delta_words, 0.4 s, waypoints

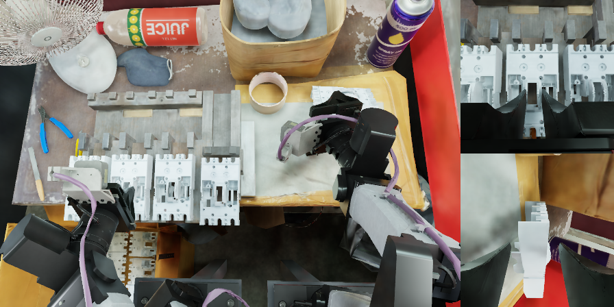R 177 653 255, -27 54 80, 3 -82 57, 63. L -244 589 73, 3 55 84, 100 -3 -1, 20. Camera 706, -7 97 23, 100 7 0

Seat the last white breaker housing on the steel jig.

R up 2 away 2 tipleft 1 close 63 L tipaway 0 open 20
